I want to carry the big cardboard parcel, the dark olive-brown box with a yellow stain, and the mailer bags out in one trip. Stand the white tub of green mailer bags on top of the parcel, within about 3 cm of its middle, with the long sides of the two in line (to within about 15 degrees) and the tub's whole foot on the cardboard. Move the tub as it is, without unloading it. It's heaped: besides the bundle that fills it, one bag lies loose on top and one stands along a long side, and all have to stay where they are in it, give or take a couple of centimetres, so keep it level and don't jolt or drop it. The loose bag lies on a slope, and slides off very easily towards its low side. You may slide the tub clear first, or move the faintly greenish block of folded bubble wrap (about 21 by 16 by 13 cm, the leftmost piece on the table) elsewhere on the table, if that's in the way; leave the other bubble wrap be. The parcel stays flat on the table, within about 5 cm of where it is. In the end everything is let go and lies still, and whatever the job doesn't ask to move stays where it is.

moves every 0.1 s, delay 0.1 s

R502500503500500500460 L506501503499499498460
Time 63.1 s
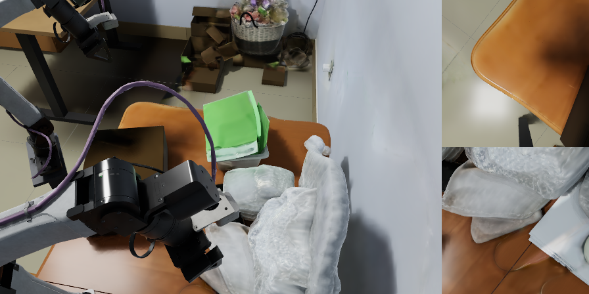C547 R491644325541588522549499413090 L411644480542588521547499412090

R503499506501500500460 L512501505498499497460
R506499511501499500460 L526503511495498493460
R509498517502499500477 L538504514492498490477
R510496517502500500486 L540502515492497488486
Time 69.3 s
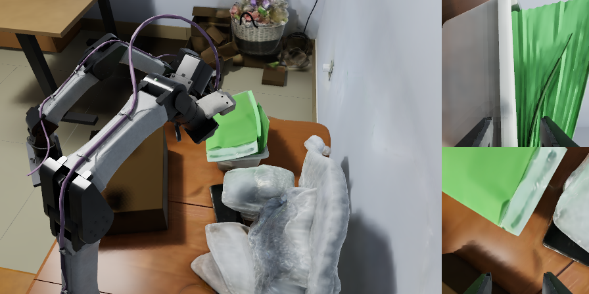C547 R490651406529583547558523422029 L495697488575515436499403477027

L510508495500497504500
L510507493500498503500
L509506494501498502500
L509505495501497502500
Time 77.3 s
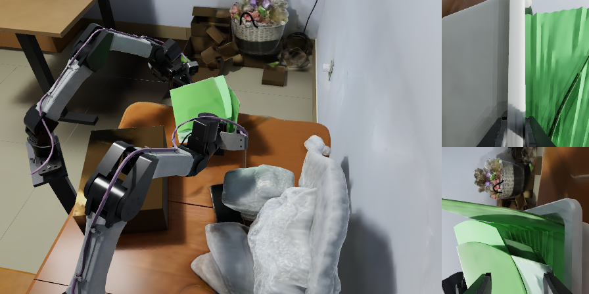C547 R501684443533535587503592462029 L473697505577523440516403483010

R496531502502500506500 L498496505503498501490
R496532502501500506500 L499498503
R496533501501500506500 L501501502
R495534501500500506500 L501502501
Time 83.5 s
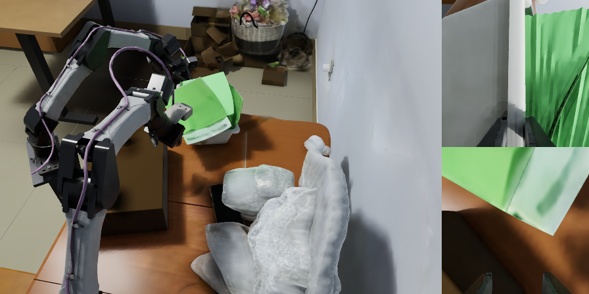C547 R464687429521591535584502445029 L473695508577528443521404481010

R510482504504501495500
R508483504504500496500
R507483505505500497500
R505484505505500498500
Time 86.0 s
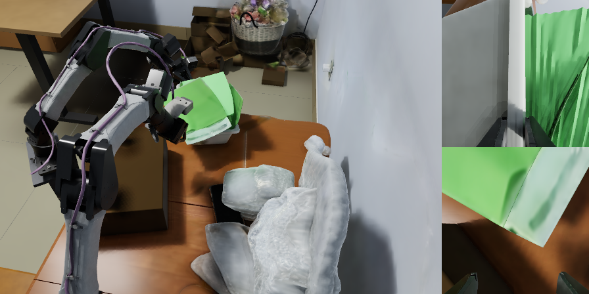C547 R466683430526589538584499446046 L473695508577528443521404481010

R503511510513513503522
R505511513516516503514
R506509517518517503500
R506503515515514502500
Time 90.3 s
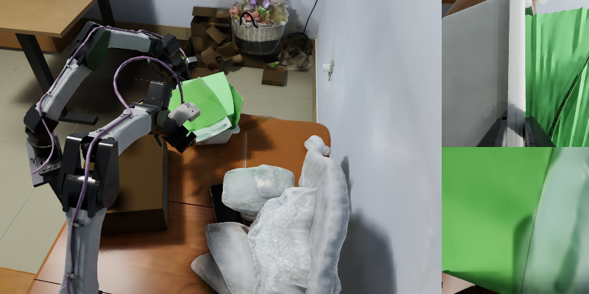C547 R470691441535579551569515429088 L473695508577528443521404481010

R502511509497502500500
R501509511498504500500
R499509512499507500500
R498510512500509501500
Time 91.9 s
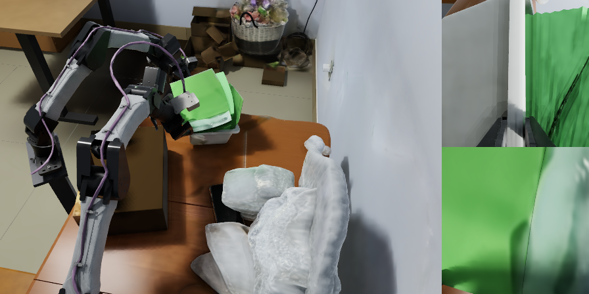C547 R470689453547577543549518415088 L473695508577529443522404481010

R502515496496503500500
R502514496496502500500
R502514496497502500500
R502514496497501500500
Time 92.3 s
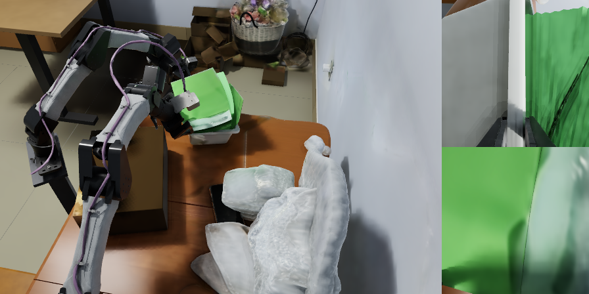C547 R470689454548577543547518414088 L473695508577529443522404481010

R502513497497501500500
R502513497497501500500
R502513497497501500500
R502512497497501500500
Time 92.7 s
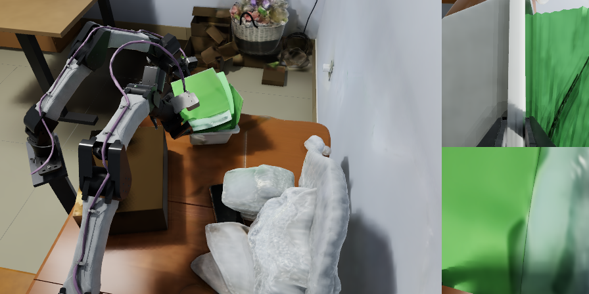C547 R470689453548577542547518413088 L473695508577529443522404481010

R501512497497500500500
R500511498
R500511498497499501500
R500510498497499501500
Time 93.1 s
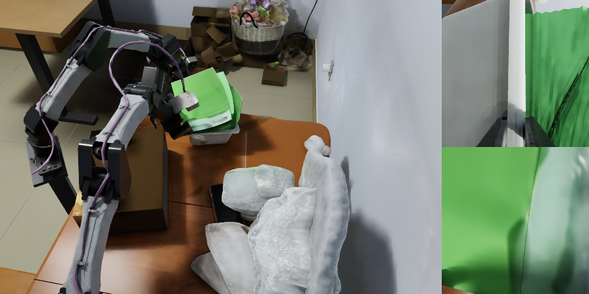C547 R470690454549576542546518413088 L473695507577528443521404481010

R500510498
R500509497
R499504498498500499500
R499499499500500497500
R499493499502501493500
R500487498503502490500
R502481499504496491500
R505475500504491492500
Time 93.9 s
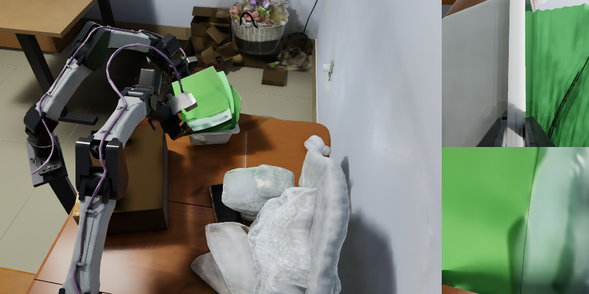C547 R470690454555572542546516413089 L473695508577528443520404480010

R509468505505484491500
R514460510507479490500
R517444521512475490500
R511430525516480492500
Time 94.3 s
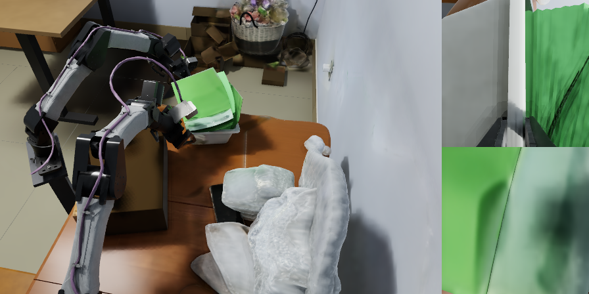C547 R471698451554573542555507417089 L473695508577529443523404482010

R505425525518485493500
R499429520517491495500
R505428523518487493500
R505429522518488494500
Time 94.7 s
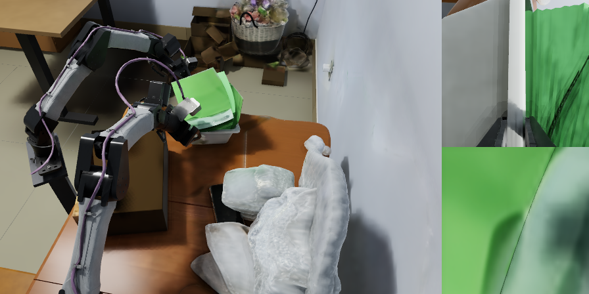C547 R474697453550571549567505426089 L473695508577529443523404483010

R505428522519489494500
R503427522520492495500
R502426522520494496500
R502426522521494496500
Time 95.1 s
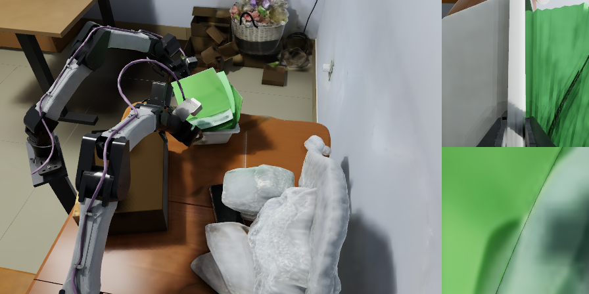C547 R474698453548572550570503429089 L473695508577529443522404482010

R502426522521494496500
R502426522521495495500
R502427522520496495500
R502428522520497495500
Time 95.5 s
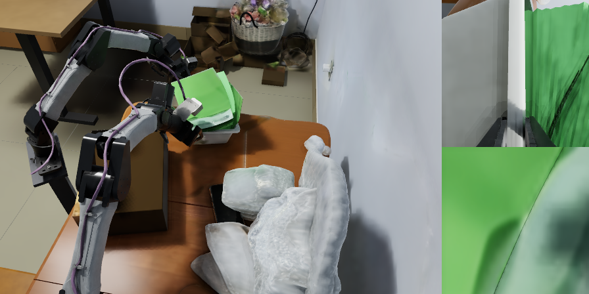C547 R474698453546573551572504430089 L473695508577529443522404482010

R502431522520498495500 L502499500
R509431529521492492500 L503498499
R510434529521493492500 L504498499502501498490
R513435537523488491500 L504498499502502498490
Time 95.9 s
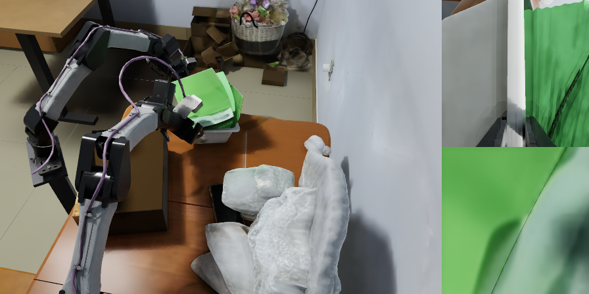C547 R475695453543573554576503435089 L472696508577530444525405483011

R511437536523491492500 L504498497
R509447530520493494500 L504498497
R507477518510493497500 L502500498
R507510511500491499500 L501500500497499501490
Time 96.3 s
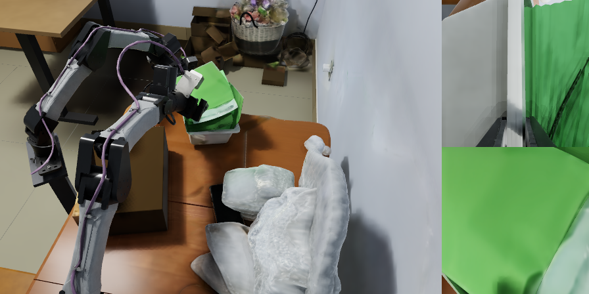C547 R478672464543552574583511445089 L473695507576530443521405478011

R508532509494490500500 L499500502497498501490
R509544508491491500500 L499499502497498501490
R505554506489494502500 L499499502
R502566506487495504500 L499498502
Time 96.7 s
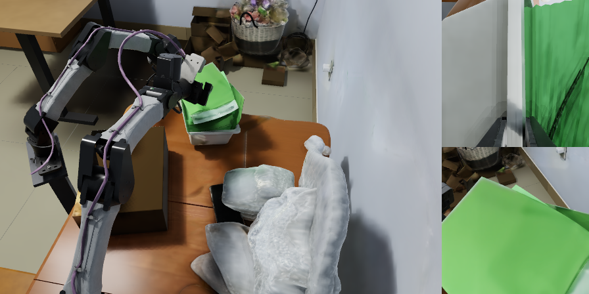C547 R481660468539541583588509454089 L473696507576530443523405480011

R500571506486495504500 L499498502
R502569506487494504500 L499497502
R505566506487495504500 L499497502
R506563505488495504500 L499497502
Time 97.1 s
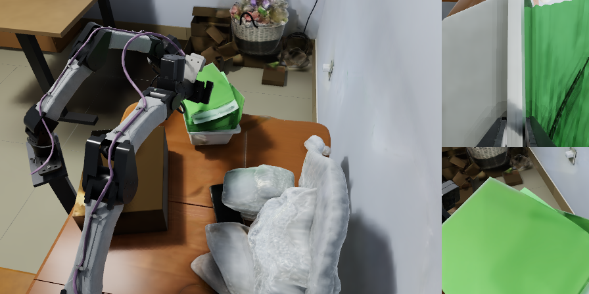C547 R481662470535540585591506459089 L473696507576530443523404481011

R505562502488497505500 L499497502
R502565499487499507500 L499497502
R500565499487500507500 L499497502
R500565499487501508500 L499497502
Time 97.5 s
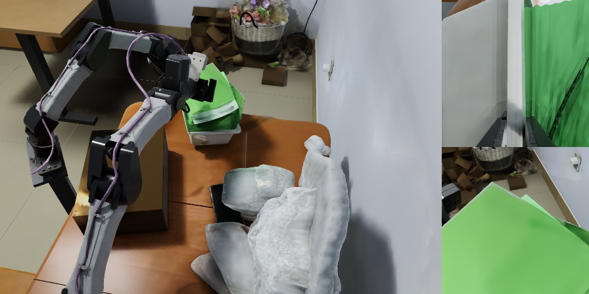C547 R483661471533538586593503463089 L473696507576529443522404481011

R500565499487501508500 L499497501
R500565498487501508500 L499497501
R500562497487502507500 L500497500
R500551496489502506500 L500497500
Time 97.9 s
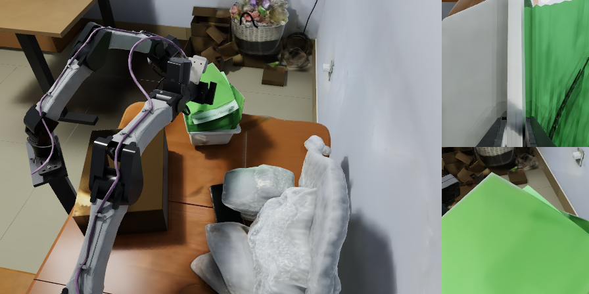C547 R482667472531542585593503464089 L473696507576529443522404481011

R500533496493502505500 L500497500
R500515496496501503500 L500497500
R501504498 L500497500
L500497500
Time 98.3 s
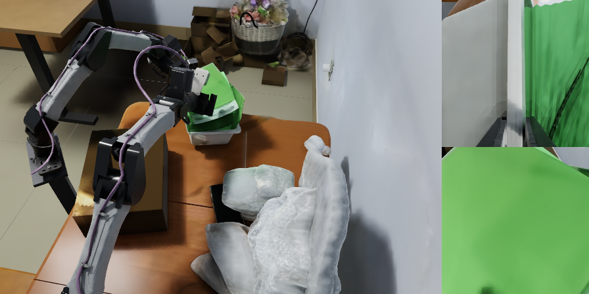C547 R482678471530550581593505463089 L473696507576529443522404481011

L500497500
L500497500
R500498500 L500497500
L500497500
L500497500
L500497500
L500497500
L500498500
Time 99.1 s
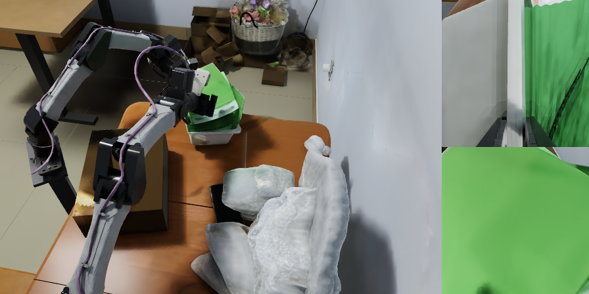C547 R483678471530551581592505462089 L473696507576529443523404481011

L500498500
R499498501 L500498500
R499497501 L500498500
R500497501
R500497501
R504498503501497497500 L500498500
R507499505501495495500 L501498500
R511499507501492493500 L501498500
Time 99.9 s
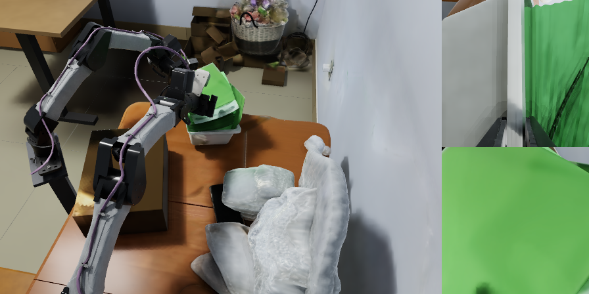C547 R483679471529551581593505463089 L473696507576530443523405481011

R514500509501491492500
R514502510501490491500
R512504509500489491500
R505510505499491494500
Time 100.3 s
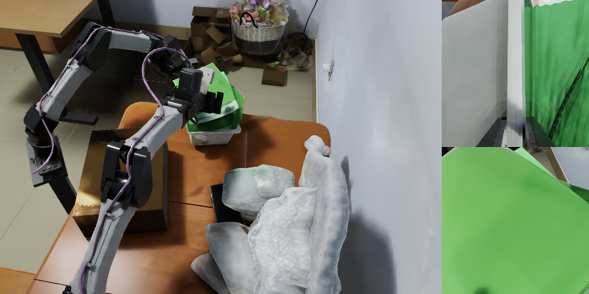C547 R487677473527547584595499470089 L473696507576530443523405481011

R500515502498494496500
R496518500498496498500
R495518500498497499500
R496511501
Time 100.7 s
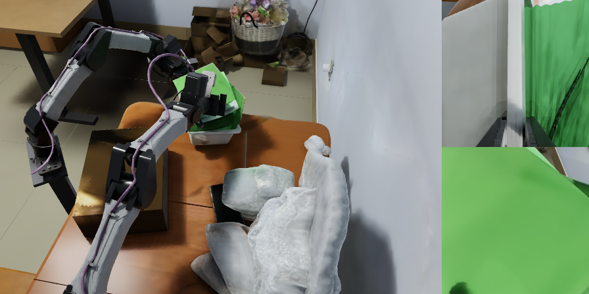C547 R489682473524548585597496475089 L473696507576530443523405481011

R497506501
R497507498
R497508496499500500500
R496509491498502501500
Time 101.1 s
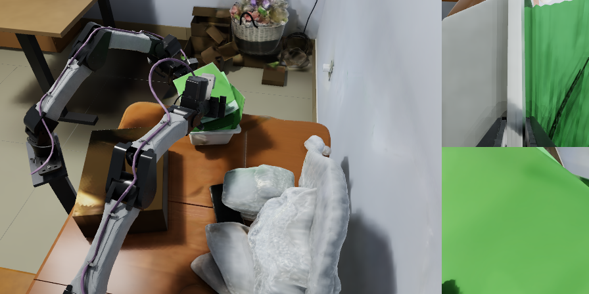C547 R488683474524545586597495476089 L473696507576530443523405481011

R496511488497504503500
R495512484497506505500
R495512483496507506500
R497513482496508506500
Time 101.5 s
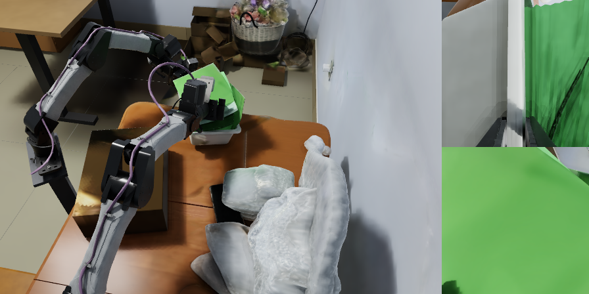C547 R488684471524543587597497474089 L473696507576530443523405481011

R498513483496509506500
R499512485496508505500
R498512485496508505500
R498512485496507505500
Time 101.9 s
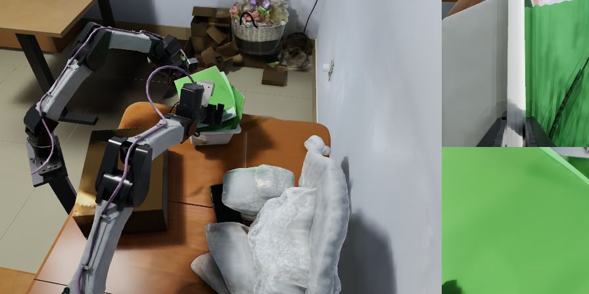C547 R487685468527543586595501469089 L473696507576530443523405481011

R498512486496507505500
R498512487496506505500
R498512487496506505500
R497511489495505504500
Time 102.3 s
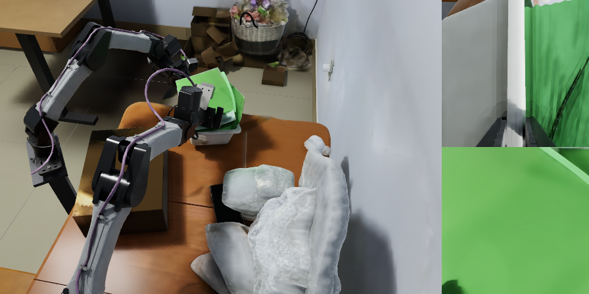C547 R487685466529542586594503466089 L473696507576530443523405481011

R498511490495505503500
R497510492495504503500
R497510492494503503500
R497510492494503503500
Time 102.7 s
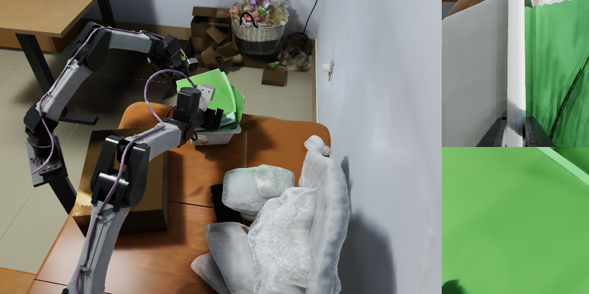C547 R487685465531542585593505464089 L473696507576530443523405481011

R497510493494503503500
R497510493494502502500
R498510494495501502500
R498509496496500501500
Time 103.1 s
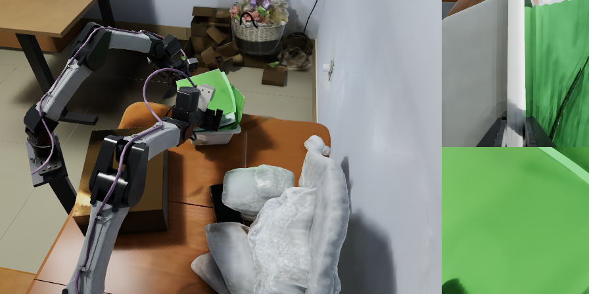C547 R487686464532544584592505461089 L473696507576530443523405481011

R498508497497500501500
R498508498
R498508499
R498507499
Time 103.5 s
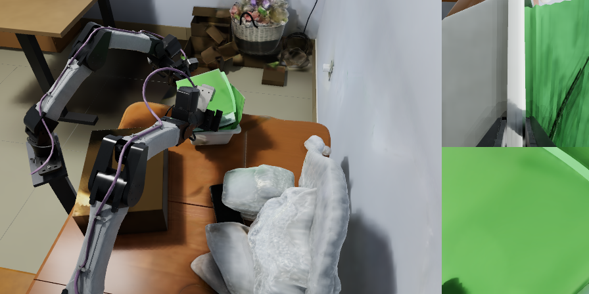C547 R487686464533545583592506461089 L473696507576530443523405481011

R498507499
R498507499
R498507499
R499507500
R499507500
R499506500
R499505500
R499505500
R499505500
R499505500
R499504499
R499504498
R499504496499501500500
R499504495
R499503493499502501500
R500503493
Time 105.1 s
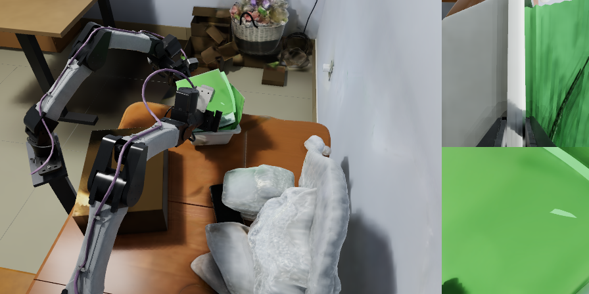C547 R487686463533544583592505460089 L473696507576530443522404480011

R500500494
R501497495
R501493496
R501489496
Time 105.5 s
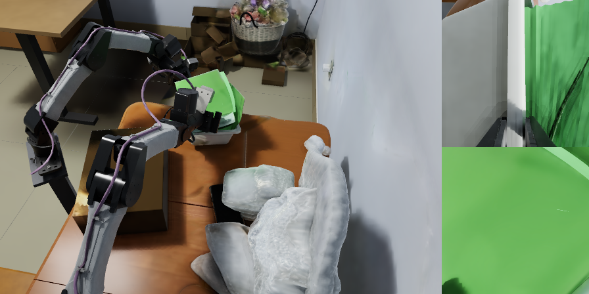C547 R486686463533545583592506460089 L473696507576530443522404480011

R501483496
R501477497
R502470499
R502463500
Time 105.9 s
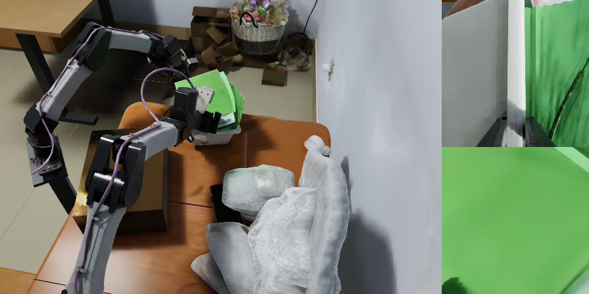C547 R486686461533548581591506460089 L473696507576530443522404481011

R503460501503502498500
R503457502505502498500
R504457503506501497500
R504457505508501497500
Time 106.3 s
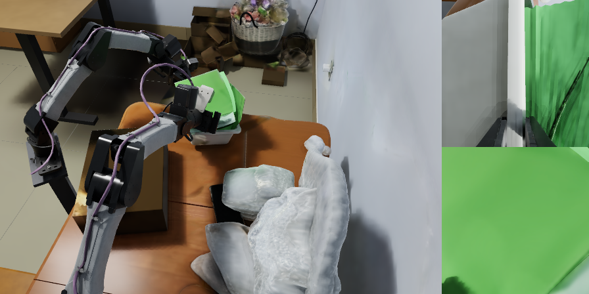C547 R485686460532554578591506459089 L473696507576530443523404481011

R505457505509501496500
R505457506510501496500
R505457506510501496500
R505457506510501496500
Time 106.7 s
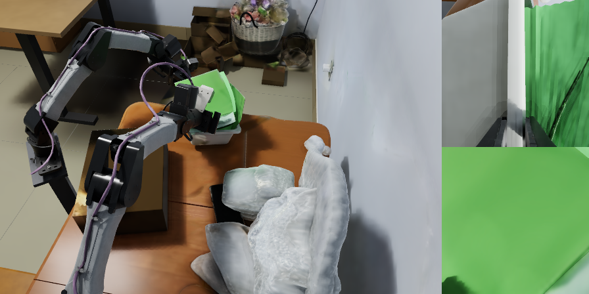C547 R485686460532555577591505459089 L473696507576530443523404481011

R505457507510501496500
R506458508510501496500
R505460509510501496500
R504466507509500496500
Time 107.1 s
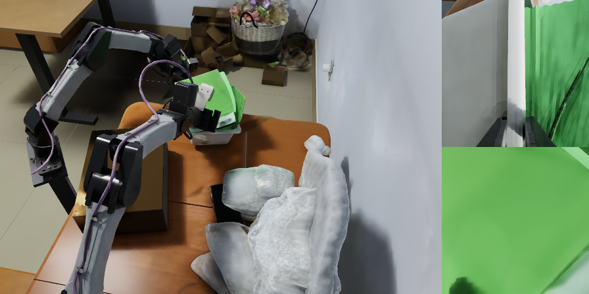C547 R486683460533554578591505458089 L473696507576530443523404482011

R503478505507500497500
R502491504504500499500
R501502502
R501506501
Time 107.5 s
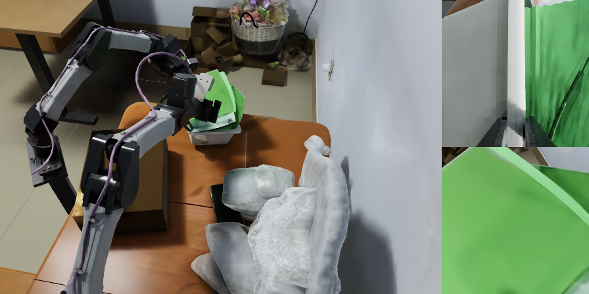C547 R486674461534547582591506459089 L473696507576530443523404482011

R501507500
R501507500
R501507500
R500507500
R500507500
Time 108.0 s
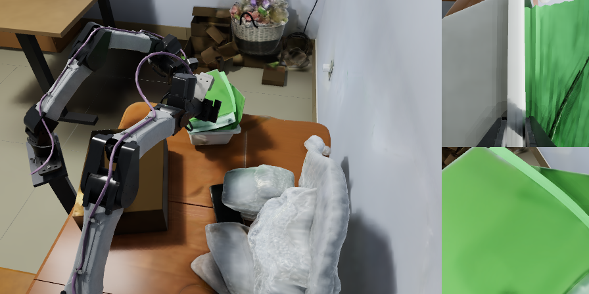C547 R486674461534546582591506459089 L473696507576529442523404481011

R500507500
R500507500
R500507500
R500507500
R500506501
R500506501
R500504497501501504460
R501500493503503508460
R502495486507505515460
